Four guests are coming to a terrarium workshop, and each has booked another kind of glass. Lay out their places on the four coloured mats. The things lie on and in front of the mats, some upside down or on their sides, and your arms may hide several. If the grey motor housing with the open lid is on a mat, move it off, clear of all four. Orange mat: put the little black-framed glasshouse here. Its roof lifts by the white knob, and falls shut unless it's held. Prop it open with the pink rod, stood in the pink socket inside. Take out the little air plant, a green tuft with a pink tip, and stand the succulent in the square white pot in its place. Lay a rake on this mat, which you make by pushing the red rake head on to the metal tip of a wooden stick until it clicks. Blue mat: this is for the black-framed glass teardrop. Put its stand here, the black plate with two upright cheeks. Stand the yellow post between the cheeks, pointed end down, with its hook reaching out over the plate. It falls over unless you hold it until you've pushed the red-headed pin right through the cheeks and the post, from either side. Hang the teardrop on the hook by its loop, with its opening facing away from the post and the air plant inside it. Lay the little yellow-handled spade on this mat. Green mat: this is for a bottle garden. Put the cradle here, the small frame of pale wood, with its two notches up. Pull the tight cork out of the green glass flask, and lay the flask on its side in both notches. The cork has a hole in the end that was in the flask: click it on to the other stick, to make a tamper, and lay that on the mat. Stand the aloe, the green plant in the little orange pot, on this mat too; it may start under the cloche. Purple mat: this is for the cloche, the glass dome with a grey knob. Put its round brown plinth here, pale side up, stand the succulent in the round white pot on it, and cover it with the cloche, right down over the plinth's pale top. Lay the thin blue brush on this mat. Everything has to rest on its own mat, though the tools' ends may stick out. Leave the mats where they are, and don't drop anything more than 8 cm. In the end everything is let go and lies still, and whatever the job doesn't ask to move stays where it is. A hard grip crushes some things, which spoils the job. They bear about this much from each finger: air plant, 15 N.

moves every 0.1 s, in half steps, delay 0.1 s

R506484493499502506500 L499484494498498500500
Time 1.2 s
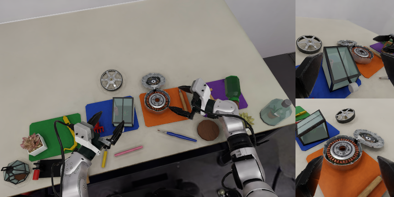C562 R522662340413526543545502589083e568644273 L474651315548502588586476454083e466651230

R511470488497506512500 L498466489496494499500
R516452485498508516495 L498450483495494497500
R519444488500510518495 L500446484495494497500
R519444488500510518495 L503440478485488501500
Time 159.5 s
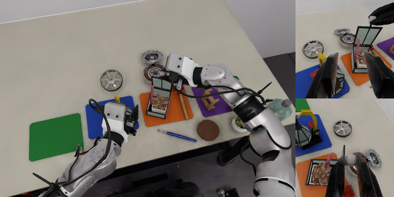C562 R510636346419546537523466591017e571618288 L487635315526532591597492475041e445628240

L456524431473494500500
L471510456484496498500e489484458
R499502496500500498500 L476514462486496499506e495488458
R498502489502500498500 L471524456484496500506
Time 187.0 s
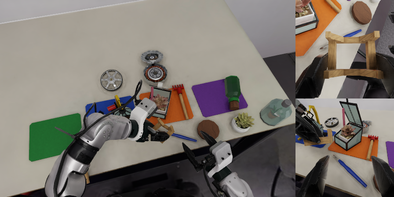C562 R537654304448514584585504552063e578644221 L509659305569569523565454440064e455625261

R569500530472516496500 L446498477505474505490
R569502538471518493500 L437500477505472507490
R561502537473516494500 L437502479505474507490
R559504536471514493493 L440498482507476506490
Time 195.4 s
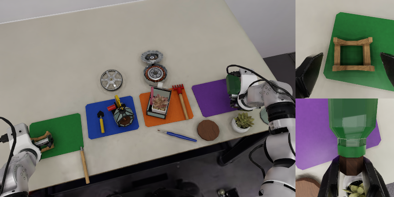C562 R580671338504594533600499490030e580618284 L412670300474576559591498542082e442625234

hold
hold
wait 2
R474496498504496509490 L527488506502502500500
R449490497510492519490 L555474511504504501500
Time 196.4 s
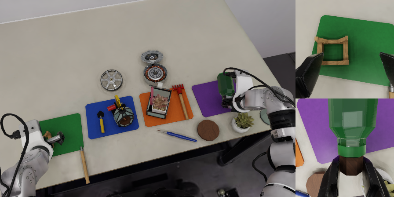C562 R567670335486591540599516498030e584624278 L427663303476573564592497538079e443627231

R425478479518486531490 L584468509515510495500
R426480473517486533490 L587470508518512492500
R428482467518486531490 L585468507519514490500
R432480466518486531490e497552458 L587468506521516490492
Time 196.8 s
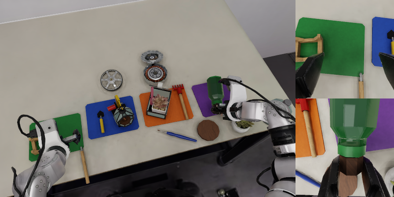C562 R557669330471585545595530506030e586630271 L439659304482568571594491532079e445631228

R435480462518486531490e491556457 L588470502519518490492
R441482460516488530490 L588472500519520488500
R452482460517488526490 L588472500519520488494
R442482456516486528490 L587474495517520488495e521528490
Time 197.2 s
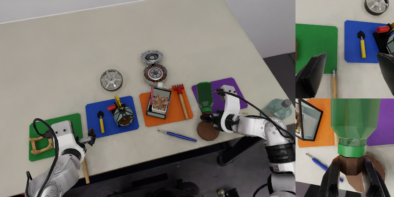C562 R546668321451573548587547517030e586639262 L456654304496559580596481519068e447635226

R443484454516486528490 L588474493517522488500
R439484453516488528490 L587474489515520487500
R437484451516488528490e473540449 L587476487513520489500
R434484450517488526490e469538448 L588476485513518487500
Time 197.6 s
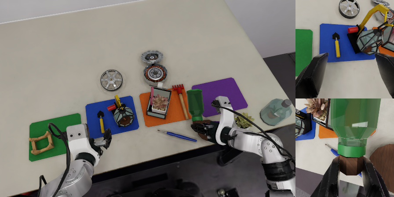C562 R536666314438561549578557526030e584644255 L468650303508552585596474507067e450639225

R432486449517486526490 L590482484511518486500
R429490451515486524490 L588482483511516486500
R421490449515484526490 L588484483509514488500
R443494462510488519490 L562490488506510493500
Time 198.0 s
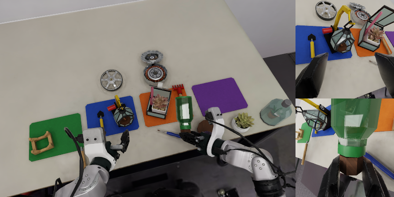C562 R524664306426545550565566538030e578650247 L484645301521544587594465495067e454643226

R440492466508488518490 L562494490506510493500
R430492465507488522490 L570498489506512493500
R417490458508486527490 L580496490506514491500
R438494467508488520490 L564498490505512495500
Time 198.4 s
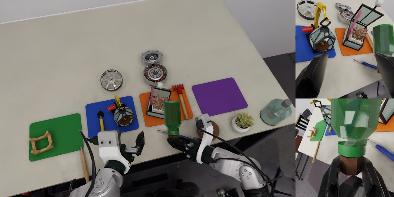C562 R515663302420535548557570544030e574652243 L493644300527540588592462489067e458646228

R444492475507488516490 L537500492502506498500
R449494480503490515490 L518502494
R449496480500490516490 L510500494
R455496481501492515490 L509500496
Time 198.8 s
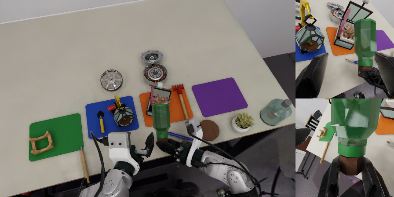C562 R508662300415527546549572549030e571653242 L497644300528539588592462487067e460648229

R461496483501492513490 L507500495
R467494482500492510490 L509500496
R469494483500494510490 L507500495
R471494483500494510490 L503502497
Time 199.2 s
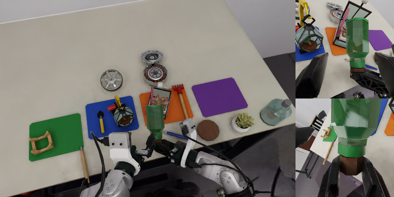C562 R503662300413523544545573551030e569654243 L498644300529538588591461486067e460648229

R471492485499494512490
R471494483500494510490
R475492484500494510490
R483494486499494506490
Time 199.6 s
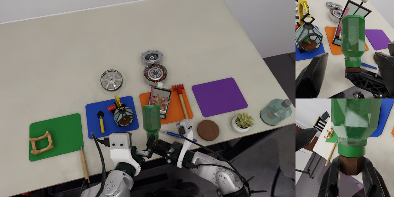C562 R501662299412520543543574552030e567654243 L498644299529539587591461486067e460648229

R487494487499496506490
R487494485499496506490
R487496485499496506490
R487496485499496506490
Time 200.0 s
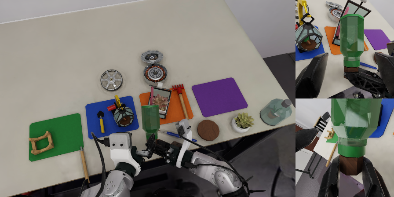C562 R501661299412519543542574552030e567654243 L498644299530539587591461486067e460648229

R491496488
R495498493
R497498497
R498498498
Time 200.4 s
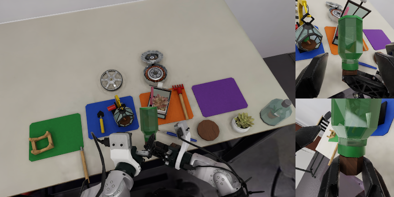C562 R499661298411518542540575552030e567654242 L498644299529538587591461486067e460648229

hold
hold
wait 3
L508508520498502500500
L513516540496504501500
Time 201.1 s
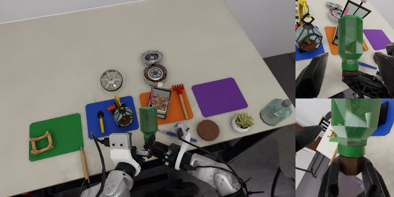C562 R499661298411518541540575552030e567654242 L498644301530538588591461486067e461648231

L519526553493506503500
L516532547491504502500
L512528536491504502500
L510522529493502503500
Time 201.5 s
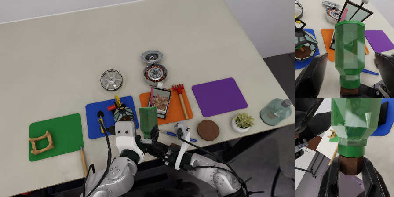C562 R499661298411518542540575552030e567654242 L501647308532541586591461485067e462648237

L511518525
L510514521
L508512518
L506508518
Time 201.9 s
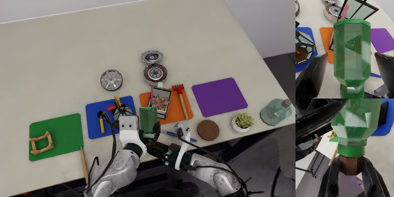C562 R499661298411518542540575552030e567654242 L502650312532543585591462485067e464648240

L506506518
L506504518
L509504516
L506502512
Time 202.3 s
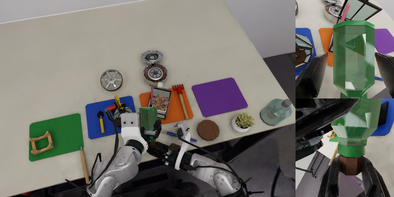C562 R499661298411518542540575552030e567654242 L503652315532543585591462485067e465648242

L505500507
L503498505502500500460
L503496503502500498460
L503496503502500498460
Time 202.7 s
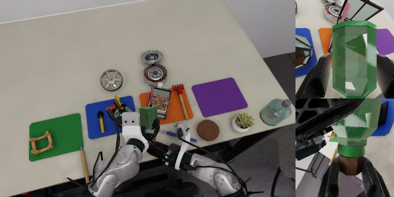C562 R499661298411518542540575552030e567654242 L503652315532542585591462485050e465648242

L500498502500500500460
L500498502500500500460
L500498502500500500460
hold
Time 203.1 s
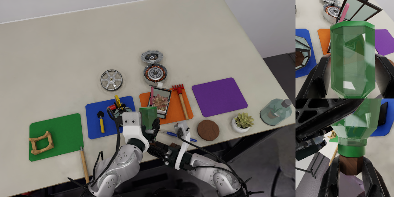C562 R499661298411518542540575552030e567654241 L503652315532542585591462485050e465648243

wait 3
R500504492 L498494508
R500508484 L498490516
R499512477 L495486521
R497516470 L490484526
R501516480 L497486520
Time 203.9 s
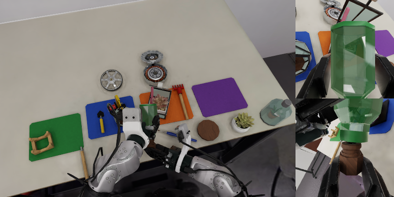C562 R499662294410517541539576552030e567654239 L502650318530543585592463486050e465647245

R502512484 L505488515
R501512486 L504490511
R501510488 L504490511
R501512488 L504490511
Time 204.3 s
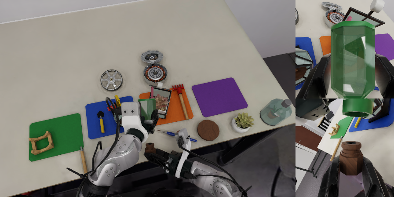C562 R500663292411517542538576553030e568654236 L502649321530543585592463486050e465646248

R501512486 L503488513
R500510490 L505492507
R501508494 L505494503
R500506498 L506496499
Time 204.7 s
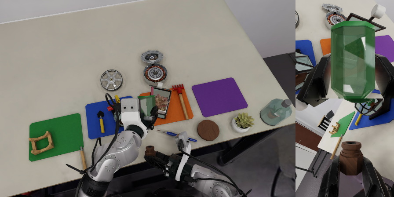C562 R500664291411516542538576553030e568653235 L502648323530543585592463486050e466645250

R500506498 L506496499
R500506498 L506494499
R500506498 L506494499
R500506500 L504494499
L504496499
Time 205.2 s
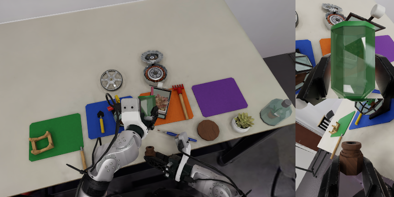C562 R500664290411517542539576553030e568653234 L502648323531543585592462486050e466645250

L502498498
hold
hold
hold
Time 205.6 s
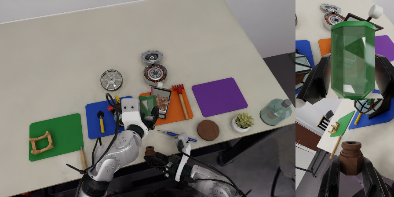C562 R500665290411517542539576553030e568653234 L502647323532542585591462485050e465645250

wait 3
L464478488501498504490
L428454475502496509490
L410452473500492508490
L419462475499492506490
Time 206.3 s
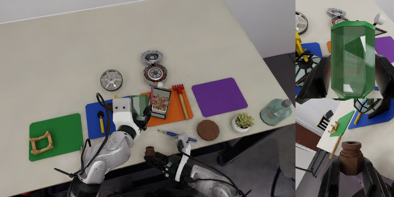C562 R500665290411517542539576552030e568653234 L492642320527543586593467487050e460642248

L424476481497490505490
L418488483496486507490
L415496487494484507490
L414502489494484507490
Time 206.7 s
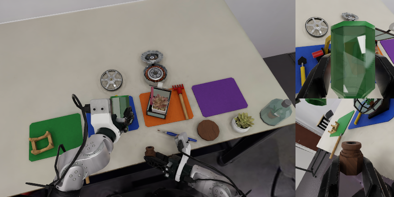C562 R500665290411517542539576552030e568653234 L479639317519546587596471494050e453638244

L413510492490484506490
L411518494488482508490
L409522494486480507490e489490487
L409526494486480507490e490492490
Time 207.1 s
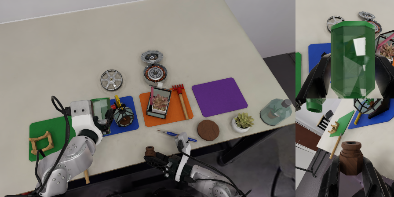C562 R500665290411517542539576552030e568653234 L466641315511551585597475503050e449635240

L405530493484480507490
L404532490482480508490
L404534488480480506490
L406534489478480505490
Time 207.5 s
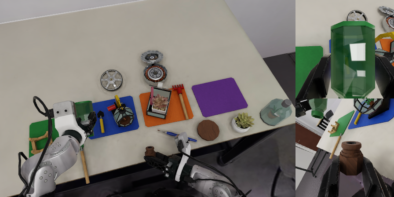C562 R500665290411517542539576552030e568653234 L450647314500561579597480516050e446632239

L406530489478482505490
L409530485476482505490
L408534479475484502490
L409534477475484502490
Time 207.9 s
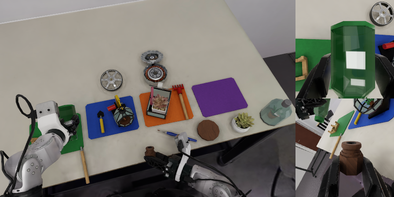C562 R500665290411517542539576552030e568653234 L437652312493571570595484525050e444627240

L408536471474482504490
L411538467472482504490
L417536467474484504490
L434526473481488504490
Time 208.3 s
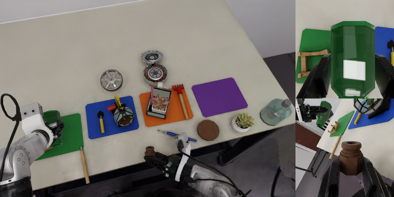C562 R500665290411517542539576552030e568653234 L426657309488579561594489533050e443622242

L445526473482490506490
L452520477486490507490
L452518477486488507490
L456514478488490506490
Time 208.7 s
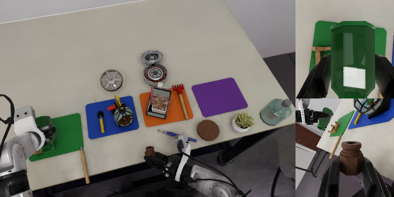C562 R500665290411517542539576552030e568653234 L420662306485584553593494537050e443619244

L459510480491490504490
L465508484493492505490
L467506484495492505490
L470506487495492505490
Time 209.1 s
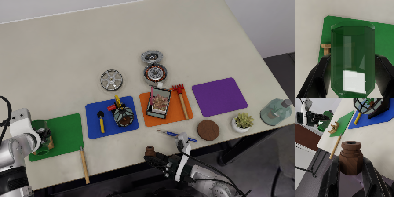C562 R500665290411517542539576552030e568653234 L416664304482585549592497539050e443618246

L470506487495494505490
L472504487495494505490
L476502488495494505490
L482498490497494503490
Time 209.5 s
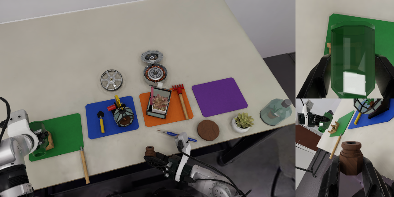C562 R500665290411517542539576552030e568653234 L413665303481586546591499540050e443618247

L485496493
L487496493
L485496493
L485496493
L487496493
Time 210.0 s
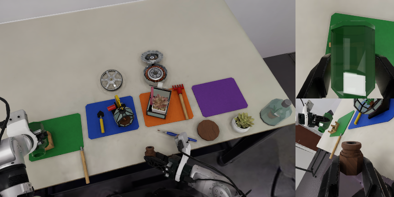C562 R500665290411517542539576552030e568653234 L413665303480587546591499541050e443618247

L492496498
L496496499
hold
hold
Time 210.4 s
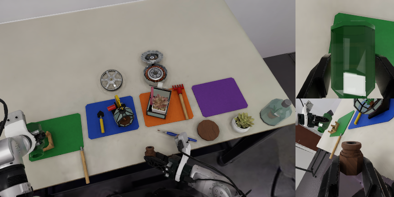C562 R500665290411517542539576552030e568653234 L412665303479587546591500542050e443617247

hold
hold
L502516500498500500490
L502528498
L500532498496500499490
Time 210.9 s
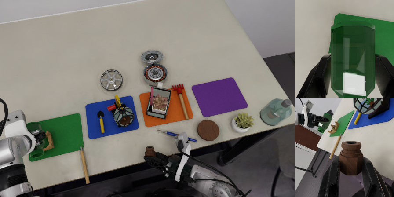C562 R500665290411517542539576552030e568653234 L412666303479586546591500542050e444618248

L499530496
L499526496496500499490
L500522498497502497490
L501524496
